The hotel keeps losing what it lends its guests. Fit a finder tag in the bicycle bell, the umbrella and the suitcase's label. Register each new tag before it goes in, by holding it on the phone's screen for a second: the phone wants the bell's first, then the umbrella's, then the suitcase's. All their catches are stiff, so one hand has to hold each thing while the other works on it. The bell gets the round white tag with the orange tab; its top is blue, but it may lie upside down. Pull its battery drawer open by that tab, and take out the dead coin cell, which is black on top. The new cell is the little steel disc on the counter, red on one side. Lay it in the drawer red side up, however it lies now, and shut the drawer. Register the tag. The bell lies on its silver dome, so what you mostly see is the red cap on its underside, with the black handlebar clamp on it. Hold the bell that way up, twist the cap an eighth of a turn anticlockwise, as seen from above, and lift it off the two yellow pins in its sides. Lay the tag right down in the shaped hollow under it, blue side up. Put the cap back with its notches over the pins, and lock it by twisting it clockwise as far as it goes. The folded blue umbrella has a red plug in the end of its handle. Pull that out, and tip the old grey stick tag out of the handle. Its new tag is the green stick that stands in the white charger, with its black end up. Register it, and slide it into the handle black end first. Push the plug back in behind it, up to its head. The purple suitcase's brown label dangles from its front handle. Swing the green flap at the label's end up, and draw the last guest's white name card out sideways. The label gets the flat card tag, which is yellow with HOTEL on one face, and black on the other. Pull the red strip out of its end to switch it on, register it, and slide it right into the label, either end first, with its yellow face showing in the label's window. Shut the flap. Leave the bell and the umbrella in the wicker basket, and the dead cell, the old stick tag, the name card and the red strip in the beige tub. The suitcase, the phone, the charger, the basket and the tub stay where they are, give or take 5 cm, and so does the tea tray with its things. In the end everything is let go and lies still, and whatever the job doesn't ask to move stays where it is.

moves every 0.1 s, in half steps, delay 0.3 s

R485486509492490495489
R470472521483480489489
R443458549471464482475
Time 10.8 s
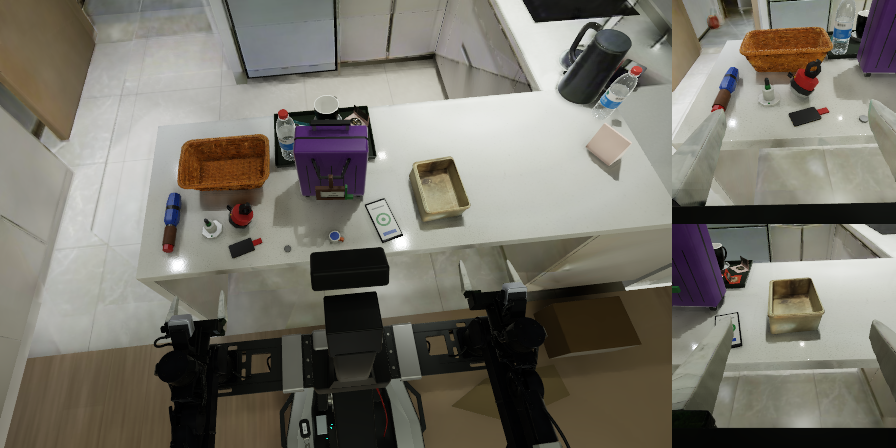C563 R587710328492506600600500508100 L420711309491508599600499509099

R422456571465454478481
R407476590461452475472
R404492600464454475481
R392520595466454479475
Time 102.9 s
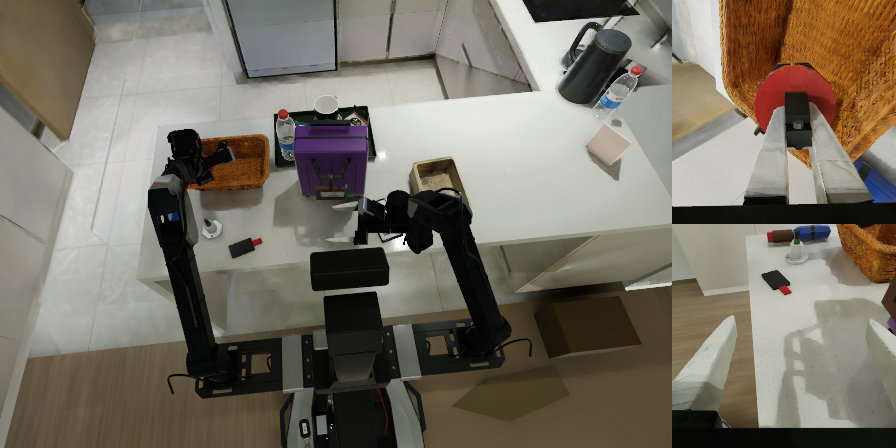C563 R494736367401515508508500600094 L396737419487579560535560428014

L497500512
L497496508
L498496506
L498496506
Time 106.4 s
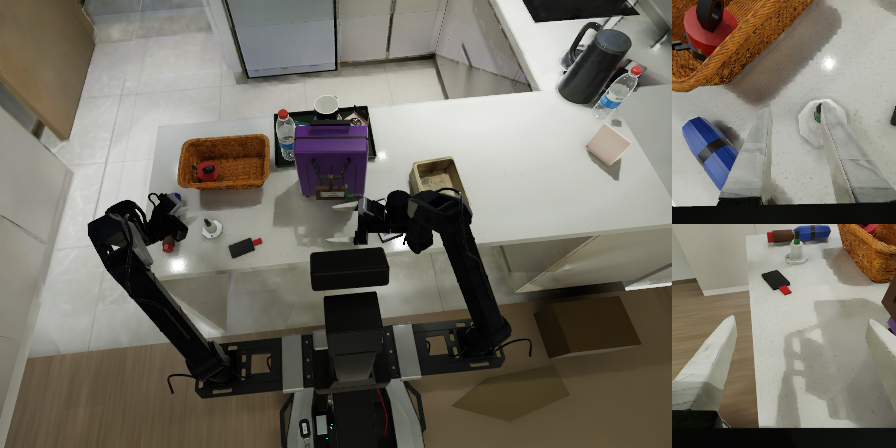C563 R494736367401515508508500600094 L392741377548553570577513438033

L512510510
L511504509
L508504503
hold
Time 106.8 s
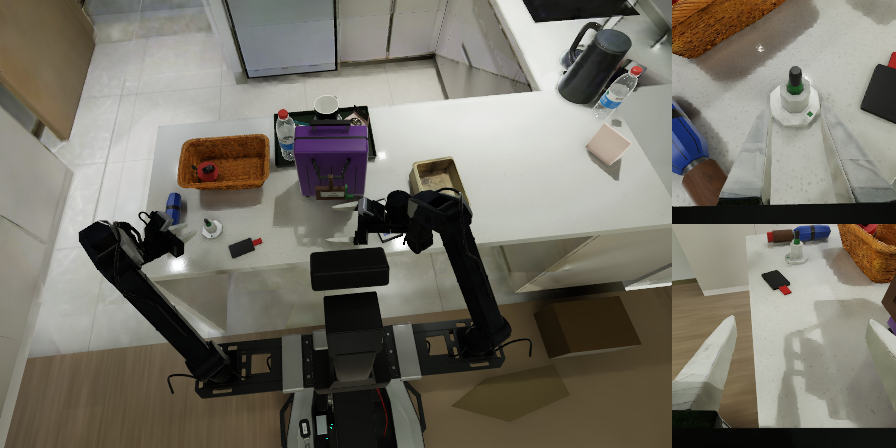C563 R494736367401515508508500600094 L391746370554547570579500439033

hold
hold
hold
L512510510
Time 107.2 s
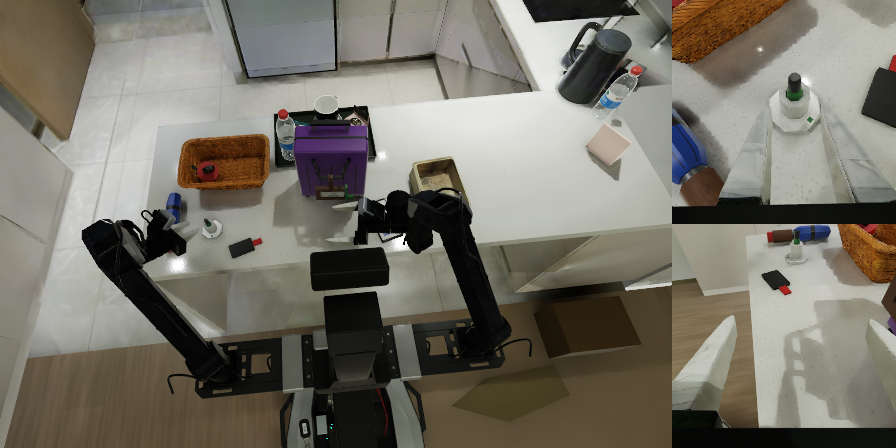C563 R494736367401515508508500600094 L392747371554546570579500439033

L522518521
L523518519
L519514515
L512510515
L512510515
L513510513
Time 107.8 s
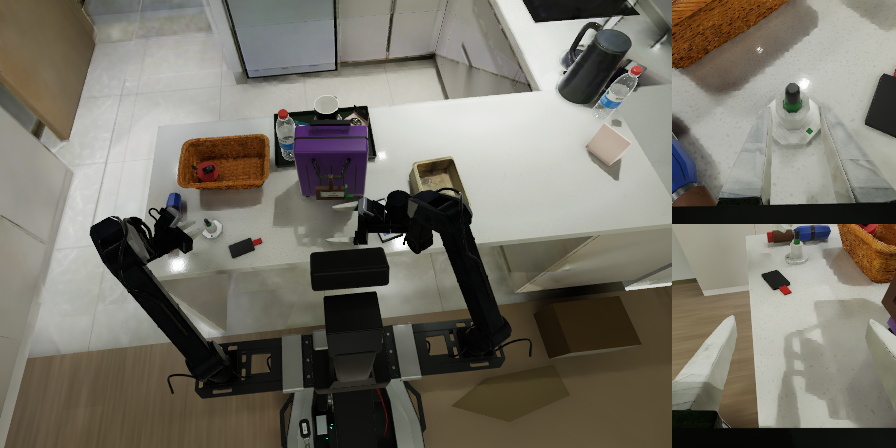C563 R494736367401515508508500600094 L395749374554547570579499439033

L507506507
L506504506
L506506509
L510508511
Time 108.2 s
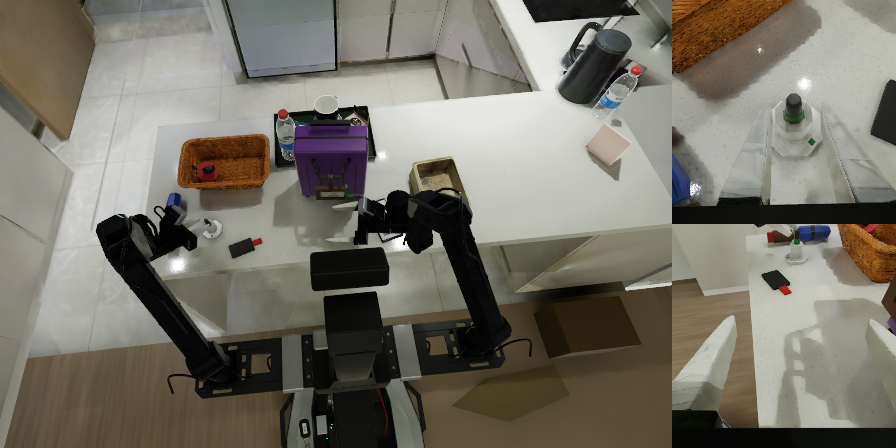C563 R494736367401515508508500600094 L397751377554546570579500439033

L509508508
L505504503500502500466
L502500501500502500466
L502500501502502501480
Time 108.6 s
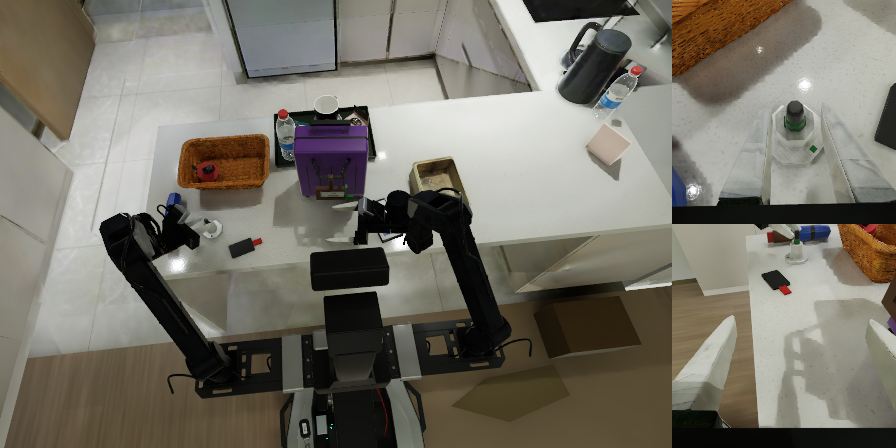C563 R494736367401515508508500600094 L399752379554546570579500439033

L500500500500502500489
L500500500500500500489
L500500500500500500489
hold
